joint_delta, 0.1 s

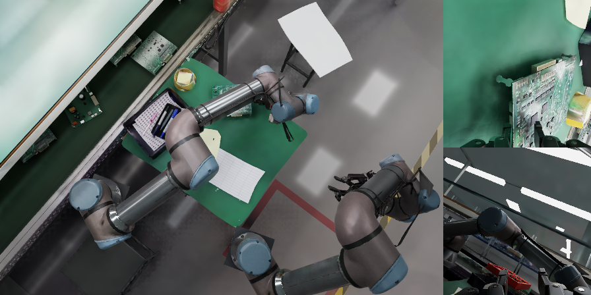R joints -129 -128 -89 -164 138 -46, 331 -502 229, 0 97 23, 87 -11 49, 36. L joints -128 -155 -37 -113 129 -65, 598 -105 31, 4 78 -63, -26 61 75, 27. Camera 65 -165 1467, 20 7 -98, 34 -94 1

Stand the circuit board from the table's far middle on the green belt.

R500500500500500500499 L500500505493501499499
